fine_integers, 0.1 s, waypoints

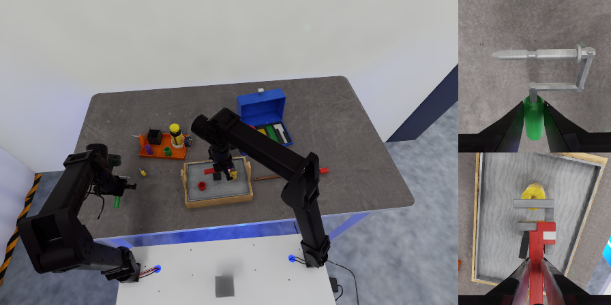R 283 -12 170, 4 4 -100, -97 -24 -5, 13. L 252 360 89, 7 5 -100, -17 -98 -6, 18. Camera -127 -16 881, 55 -4 -83, -8 -100 -1
28290,-1188,16977,-24276,19027,-178,1254,25210,35966,8910,-30723,2629,-1075,1790

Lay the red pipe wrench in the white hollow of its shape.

31074,-2410,18950,-25072,16304,-274,0,26406,33758,9999,-30800,3018,-3693,0
